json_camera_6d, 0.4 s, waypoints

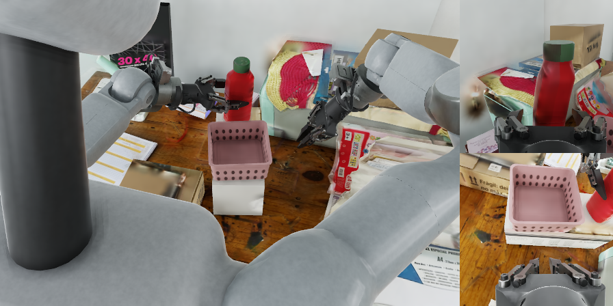R 167 -25 1100, -46 50 73, -1 -83 56, 19. L 26 -152 1193, 88 -5 47, 38 67 -64, 82. Camera 969, 0 -69 -72
{"right": {"position": [0.167, -0.025, 1.100], "rotation": [-0.888, -0.247, -0.389, -0.014, -0.829, 0.559], "gripper": 0.019}, "left": {"position": [0.026, -0.152, 1.193], "rotation": [0.278, -0.739, -0.613, 0.379, 0.671, -0.637], "gripper": 0.082}}

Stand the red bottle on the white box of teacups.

{"right": {"position": [0.167, -0.025, 1.100], "rotation": [-0.888, -0.247, -0.389, -0.014, -0.829, 0.559], "gripper": 0.019}, "left": {"position": [0.023, -0.152, 1.191], "rotation": [0.278, -0.739, -0.613, 0.379, 0.671, -0.637], "gripper": 0.085}}
